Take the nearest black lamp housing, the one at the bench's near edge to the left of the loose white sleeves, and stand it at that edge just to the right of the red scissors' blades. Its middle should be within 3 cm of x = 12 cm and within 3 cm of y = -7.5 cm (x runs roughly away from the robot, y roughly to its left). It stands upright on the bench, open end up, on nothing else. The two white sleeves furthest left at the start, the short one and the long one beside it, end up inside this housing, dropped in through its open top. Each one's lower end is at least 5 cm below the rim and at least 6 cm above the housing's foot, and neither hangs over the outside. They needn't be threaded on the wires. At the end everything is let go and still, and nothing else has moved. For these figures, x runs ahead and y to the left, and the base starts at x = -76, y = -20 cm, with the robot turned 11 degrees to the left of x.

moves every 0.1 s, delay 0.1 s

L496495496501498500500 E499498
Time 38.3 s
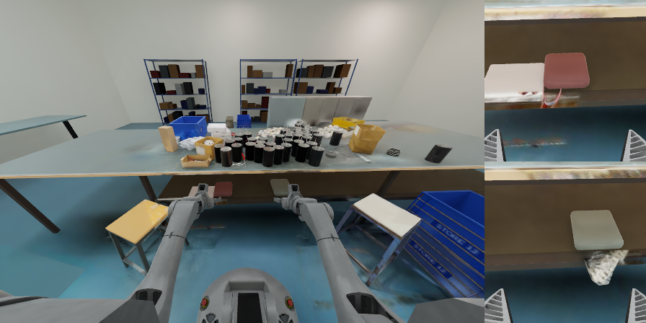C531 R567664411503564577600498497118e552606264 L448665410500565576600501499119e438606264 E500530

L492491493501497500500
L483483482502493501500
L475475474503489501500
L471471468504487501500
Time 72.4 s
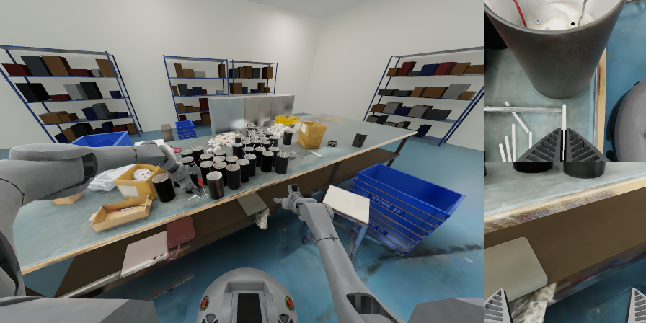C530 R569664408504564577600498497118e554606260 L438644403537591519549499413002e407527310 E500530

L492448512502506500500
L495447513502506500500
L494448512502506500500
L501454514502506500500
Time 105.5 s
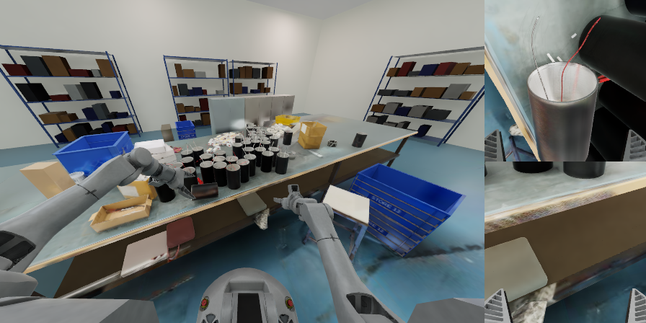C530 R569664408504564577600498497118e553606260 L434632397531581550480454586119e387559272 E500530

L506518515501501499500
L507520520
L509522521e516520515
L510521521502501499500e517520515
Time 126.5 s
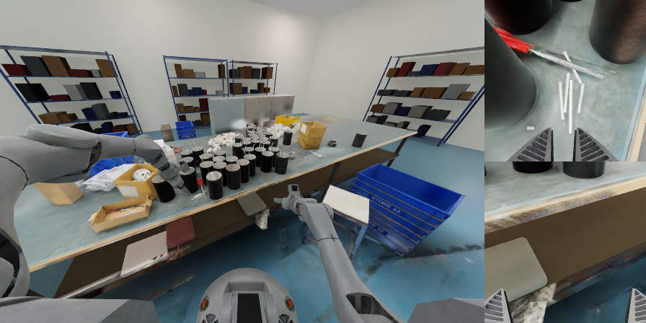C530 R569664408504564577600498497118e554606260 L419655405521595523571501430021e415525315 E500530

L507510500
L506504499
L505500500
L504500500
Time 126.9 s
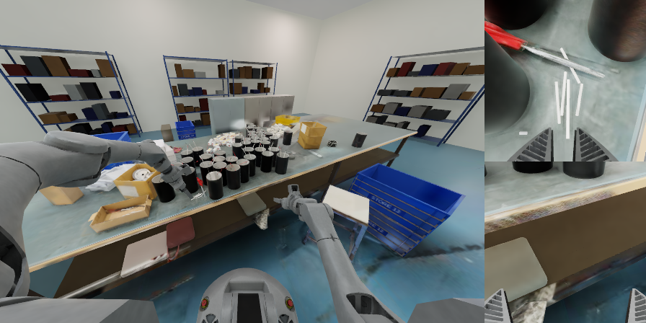C530 R569664408504564577600498497118e554606260 L420656405521595522571501430021e417528317 E500530

L504500500
L503500500
hold
hold
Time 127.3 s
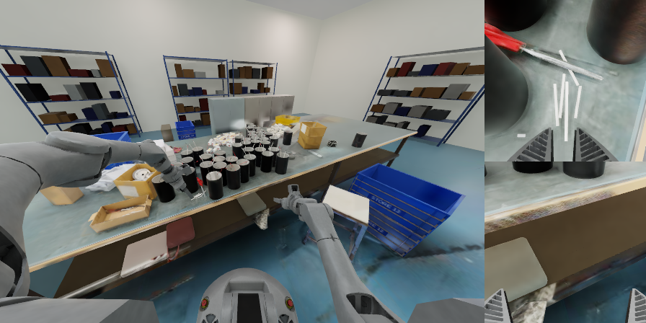C530 R569664408504564577600498497118e554606260 L421656405522595522571500430021e417529317 E500530

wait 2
L501503501
L503507502500501500500
L503508501
L502507500
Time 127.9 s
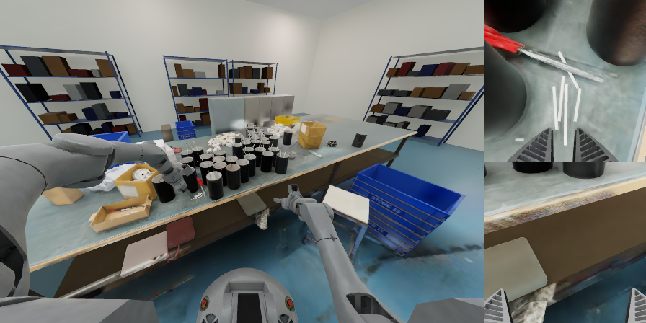C530 R569664408504564577600498497118e554606260 L422658406523595522571499430021e419530317 E500530

L500506500
L500505500
L500503500
L500502500
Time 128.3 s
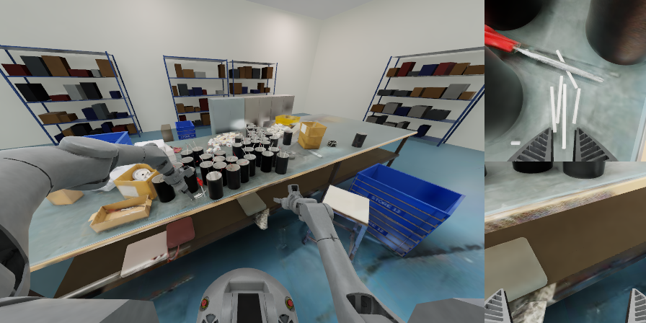C530 R569664408504564577600498497118e554606260 L422660406523595522571499429021e420531318 E500530

hold
hold
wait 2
L499501500500501500495
L499502500500501500495
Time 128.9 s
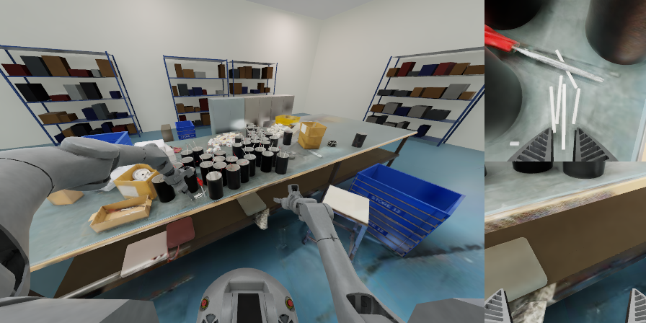C530 R569664408504564577600498497118e554606260 L422660406523595522571499429016e420532318 E500530

L499502500500500501495
L499502500500500501495
L498502499500500501495
L498502499
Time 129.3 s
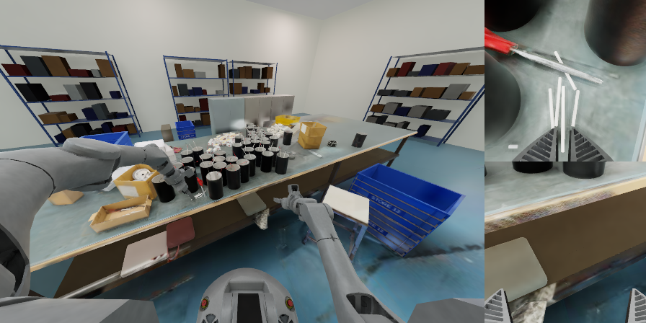C530 R569664408504564577600498497118e554606260 L423661406523595522570500429008e421532318 E500530

L498502499
L497502499
L497502499
L498502499
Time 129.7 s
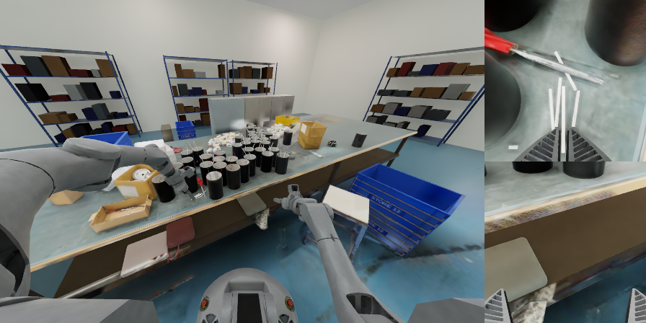C530 R569664408504564577600498497118e554606260 L423661406523595522570500429006e421532318 E500530

L498502499
L498502499
L498502499
L497502498
L497502498
L498502498
L498502498
L498502499
L498502499
L498502498
L498502498
L498502498
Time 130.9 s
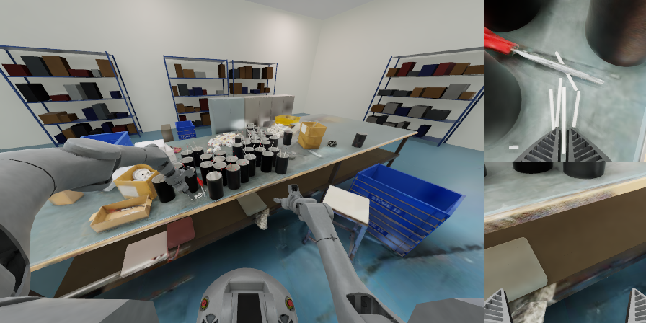C530 R569664408504564577600498497118e554606260 L423661407523595522571500429006e421533318 E500530

L498502499499500500495
L498502499499500500495
L499501498
L499501498
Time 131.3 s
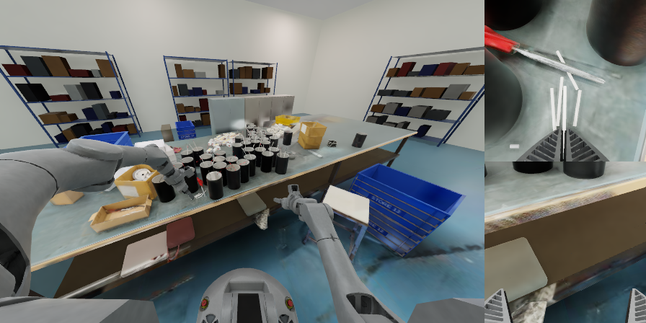C530 R569664408504564577600498497118e554606261 L423661407523595522571499429001e421533319 E500530

L499501499
L499501499500500501509
L499501499
L499501499
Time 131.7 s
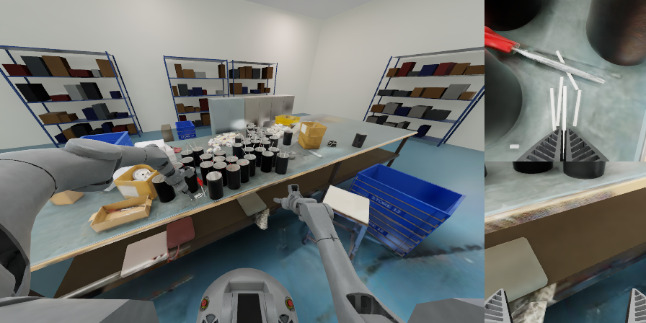C530 R569664408504564577600498497118e554606261 L423661407523595522571500429002e421533318 E500530

L499501498
L499501498
L499501499
L499501499
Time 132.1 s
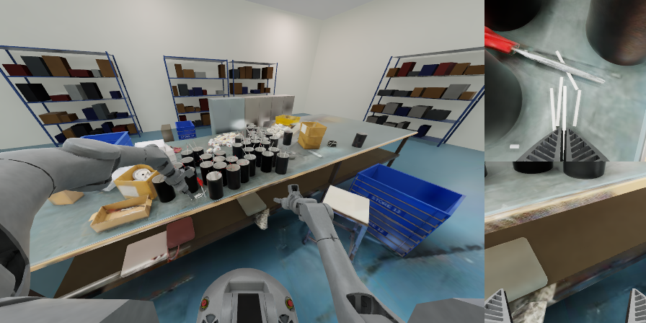C530 R569664408504564577600498497118e554606261 L423661407523595523571500429002e421532318 E500530

L499501499
L498501498
L498501498
L499501498
L499501498
L499501499
L499498498
L499494497
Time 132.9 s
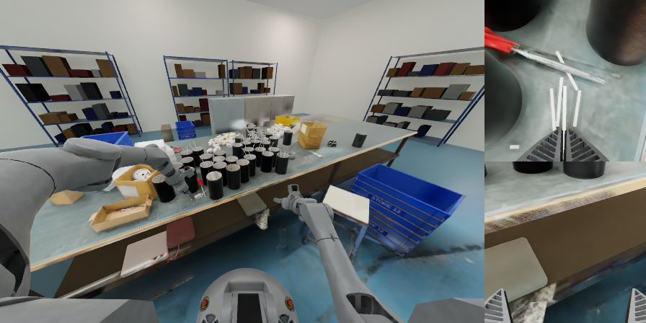C530 R569664408504564577600498497118e554606261 L423661406522595522570500429002e420531318 E500530

L499492497500498500500
L500490499500496500500
L503492494501491499500
L505494490501487499500
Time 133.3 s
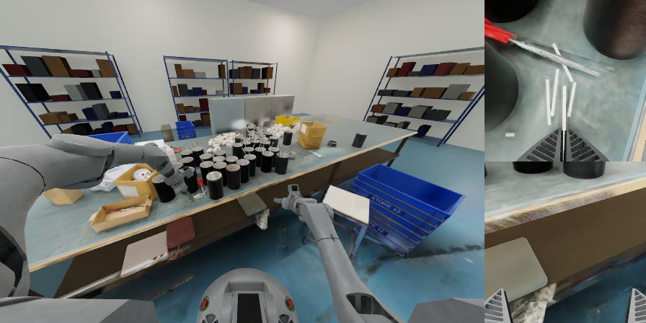C530 R569664408504564577600498497118e554606261 L423660403521595523575500434002e415528316 E500530

L503496485500486500500
L503496486500485500500
L503497486501485499500
L502498486501485500500
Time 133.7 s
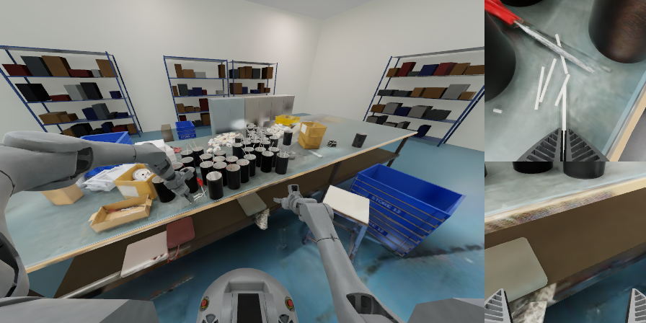C530 R569664408504564577600498497118e554606261 L425659397515595528589500454002e405525309 E500530

L502500484500485500500
L503501484499484500500
L502501486499484500500
L502501486500484500500e486510486
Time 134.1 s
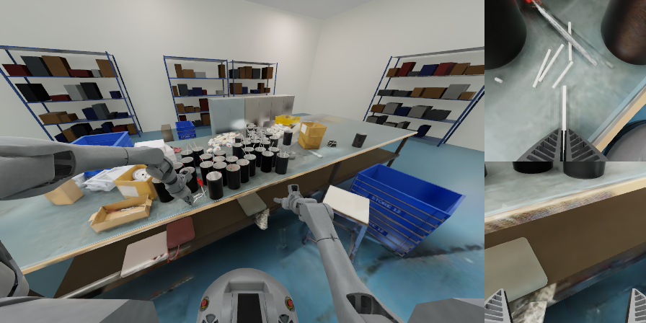C530 R569664408504564577600498497118e554606261 L425659391508595529596500473002e400526304 E500530

L502501487501484500500e486511486
L501507482499483500500
L503502488500483499500
L503499491501483499500
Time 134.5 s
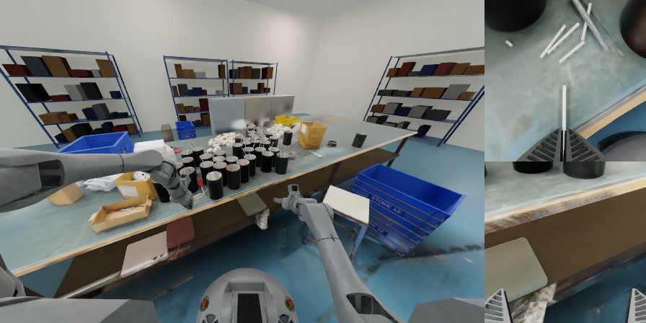C530 R569664408504564577600498497118e554606261 L427660384500595530600500499002e396529300 E500530

L502499492501485500500
L502499495501488500500
L502501499501494500500
L501502502
